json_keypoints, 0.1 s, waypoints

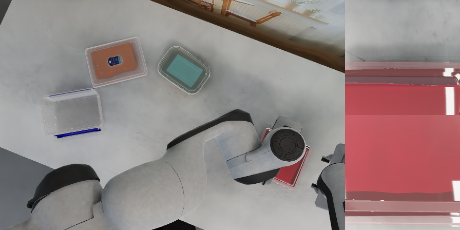R 524 -474 112, 0 23 -97, 100 0 0, 77. L 526 -310 128, 1 -27 -96, 100 -1 2, 77. Camera 438 -14 973, 8 4 -100, 40 -92 0
{"right": {"points": [523.8, -502.5, 228.3, 476.0, -474.5, 111.4, 572.6, -474.4, 111.8]}, "left": {"points": [524.7, -278.3, 244.0, 575.0, -310.7, 129.2, 478.0, -309.7, 127.5]}}

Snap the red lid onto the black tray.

{"right": {"points": [526.0, -515.6, 231.6, 477.5, -486.8, 115.0, 575.4, -485.8, 115.6]}, "left": {"points": [525.2, -272.1, 246.8, 574.7, -300.8, 130.5, 476.9, -301.2, 130.1]}}
